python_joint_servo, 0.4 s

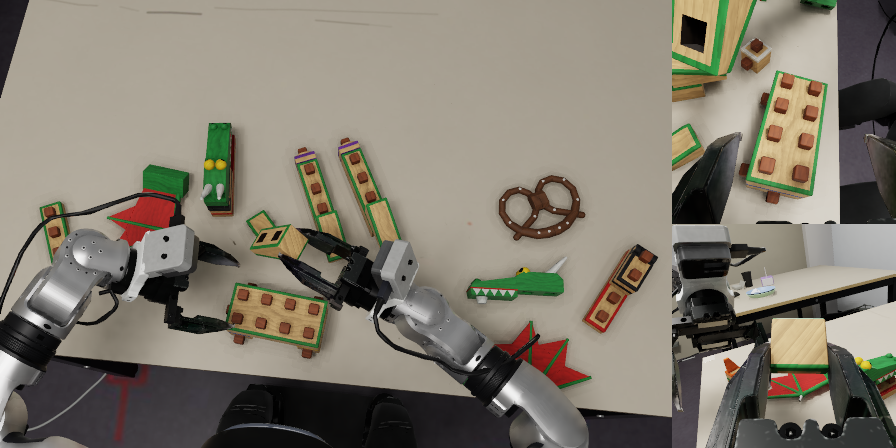R joints -48 -47 53 -11 70 -12 18, 292 36 203, 37 92 15, 92 -35 -18, 31. L joints -58 87 -48 -7 -63 20 -69, 241 114 151, -2 -83 -56, -98 -8 16, 75. Camera 99 -30 919, 30 3 -95, 9 -100 0
right.servo_j([-0.838, -0.819, 0.922, -0.185, 1.225, -0.208, 0.316])
right.gripper.move(0.031)
left.servo_j([-1.011, 1.523, -0.846, -0.119, -1.093, 0.353, -1.198])
left.gripper.move(0.075)

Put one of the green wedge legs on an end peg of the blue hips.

right.servo_j([-0.888, -0.779, 0.977, -0.408, 0.882, -0.017, -0.382])
right.gripper.move(0.000)
left.servo_j([-0.998, 1.400, -0.922, -0.179, -0.824, 0.249, -1.124])
left.gripper.move(0.078)
